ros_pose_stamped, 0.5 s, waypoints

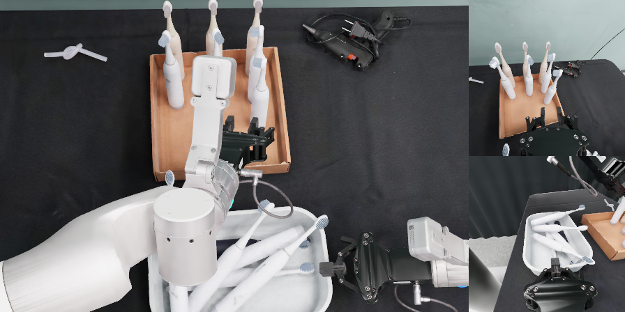R 368 -120 76, 3 96 -29, 100 -4 -1, 0. L 537 -6 166, 75 -23 -61, -17 -97 16, 25. Camera 171 7 978, 37 0 -93, -1 -100 0
right_pose: {position: {x: 0.3681, y: -0.1200, z: 0.0760}, orientation: {x: -0.581, y: -0.555, z: -0.425, w: 0.416}}
right_gripper: {position: 0.0000}
left_pose: {position: {x: 0.5374, y: -0.0062, z: 0.1655}, orientation: {x: 0.897, y: -0.043, z: 0.425, w: 0.109}}
left_gripper: {position: 0.0248}

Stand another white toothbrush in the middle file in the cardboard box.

right_pose: {position: {x: 0.3681, y: -0.1200, z: 0.0761}, orientation: {x: -0.582, y: -0.555, z: -0.425, w: 0.416}}
left_pose: {position: {x: 0.4414, y: 0.1102, z: 0.1043}, orientation: {x: 0.934, y: 0.034, z: 0.213, w: 0.286}}
left_gripper: {position: 0.0259}
